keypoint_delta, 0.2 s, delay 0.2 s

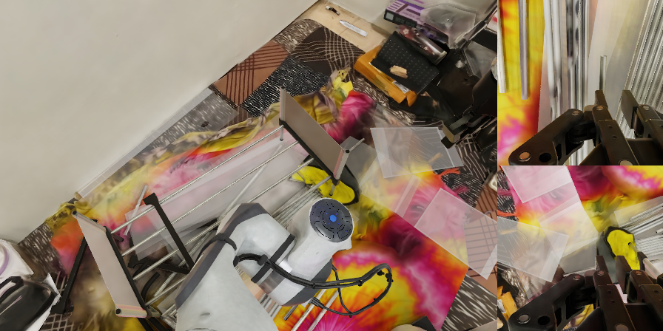R 382 509 305, 1 100 -1, -90 1 -43, 16. L 95 798 157, -8 100 6, -78 -9 61, 22. Camera 890, 0 90 44, 100 0 0

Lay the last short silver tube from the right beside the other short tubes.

R500500500504500502496500498 L499512496496499502504499496
